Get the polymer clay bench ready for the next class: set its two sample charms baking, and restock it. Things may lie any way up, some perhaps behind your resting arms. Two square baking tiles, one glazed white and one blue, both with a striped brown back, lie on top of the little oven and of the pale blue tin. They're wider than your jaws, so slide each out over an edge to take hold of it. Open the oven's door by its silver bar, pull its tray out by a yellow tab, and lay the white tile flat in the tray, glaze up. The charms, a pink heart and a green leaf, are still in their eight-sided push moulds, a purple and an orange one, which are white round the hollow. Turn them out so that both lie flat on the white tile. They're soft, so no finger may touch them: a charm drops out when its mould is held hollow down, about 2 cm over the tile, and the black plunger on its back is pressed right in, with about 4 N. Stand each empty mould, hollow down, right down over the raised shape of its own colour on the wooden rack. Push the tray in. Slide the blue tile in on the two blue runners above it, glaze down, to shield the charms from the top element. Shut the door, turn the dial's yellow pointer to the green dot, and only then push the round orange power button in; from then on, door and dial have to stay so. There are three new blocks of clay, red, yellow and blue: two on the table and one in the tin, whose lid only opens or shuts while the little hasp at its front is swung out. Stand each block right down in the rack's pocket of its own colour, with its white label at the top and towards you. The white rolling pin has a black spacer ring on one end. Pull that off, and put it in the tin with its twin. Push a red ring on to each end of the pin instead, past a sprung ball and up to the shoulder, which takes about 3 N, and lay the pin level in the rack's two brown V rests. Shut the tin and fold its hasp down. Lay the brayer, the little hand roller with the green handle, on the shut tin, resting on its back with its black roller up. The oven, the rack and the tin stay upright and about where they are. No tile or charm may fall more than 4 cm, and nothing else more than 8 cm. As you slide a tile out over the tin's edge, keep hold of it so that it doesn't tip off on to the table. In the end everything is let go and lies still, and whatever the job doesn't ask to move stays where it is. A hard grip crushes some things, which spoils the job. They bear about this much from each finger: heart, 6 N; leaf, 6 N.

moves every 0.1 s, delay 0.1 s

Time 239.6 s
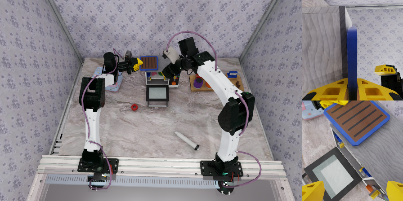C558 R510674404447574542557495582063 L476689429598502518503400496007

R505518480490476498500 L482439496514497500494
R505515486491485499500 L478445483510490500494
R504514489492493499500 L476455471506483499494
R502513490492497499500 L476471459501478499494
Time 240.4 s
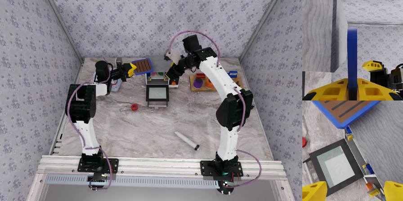C558 R512675403443576532544496590060 L465684411587506549504400506007

R501512490493499499500 L490483466506472499494
R501510492493499500500 L498483467507472499494
R500508494495499500500 L504484467508472499494
R500507496496499500500 L504484468508471499494
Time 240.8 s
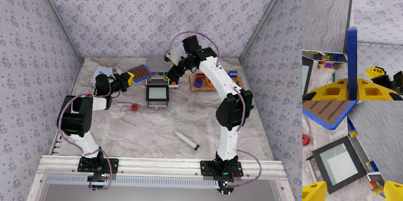C558 R512677401443577527543500590060 L467687399572509569505400509007

R501503498 L502484469509469499494
L500485470508468498494
L498488471508468498494
R501499501 L499491473507468498494
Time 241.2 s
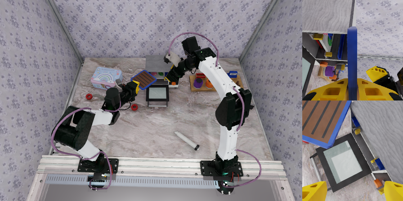C558 R512678400443578526543502590060 L474689387554510584506400508007

R500498501 L501492475507468497494
L506487480508469496494
L509487484508471496494
L508492489506473496494
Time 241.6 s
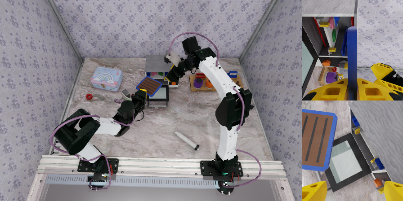C558 R512678400443578526543502590060 L483692378538509592507401507007

L511489498507472495494
L515487503508471494494
L513490512507470494494
L507493516505471495494
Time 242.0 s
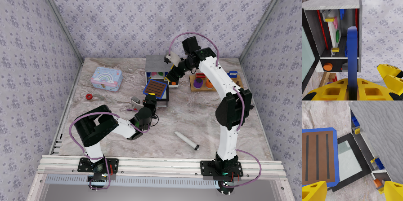C558 R512678400443578526543502590060 L494694378513505599505400504007

L497493515504476496494
L493497512503480497494
L495501508502484498494
L499503507501487499494
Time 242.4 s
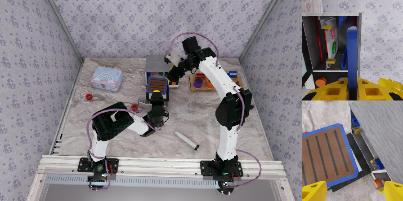C558 R512678400443578526543502590060 L495695383495502600502400503007

L501503505501490499494
L499500503501493499494
L498500503501495500494
L497500504501497500494
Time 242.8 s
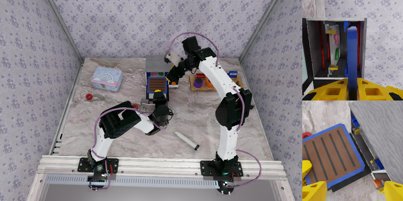C558 R512678401443578526543502590060 L496697384487502599501400502007

L498500506
L497500508
L497499507
L497498505
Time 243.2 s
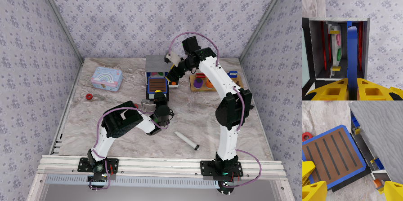C558 R512678401443578526543502590060 L497699385486502599501400502007

L496497505
L496496505
L496496505
L497496504
L497496504
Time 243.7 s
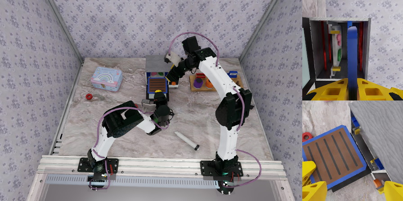C558 R512678401443578526543502590060 L497699385485502599501400502007

L497496503
L498496502
L500497501
L501497500
